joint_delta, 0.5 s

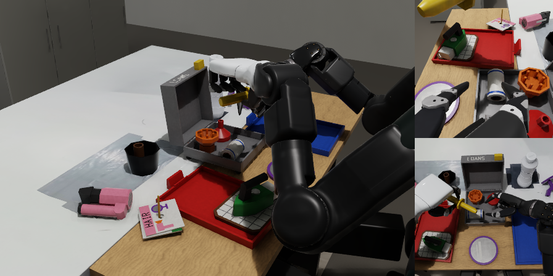R joints -39 1 -4 -2 -43 26 72, 462 19 119, -9 85 -52, 100 8 -5, 44, tips 21 64 204, 17 126 203, 3 68 134, -20 76 137, -43 84 138. L joints -40 35 -17 -31 43 11 -52, 443 112 202, 26 -49 -83, 76 -43 49, 18, tips 6 91 184, 9 133 180, 20 97 133, 42 104 129, 65 111 125. Camera 57 906 578, 45 -76 -48, -86 -51 1

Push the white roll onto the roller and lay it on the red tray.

R471498553547443496489505i500499500 L500500501500500498498490t500500500i500500500
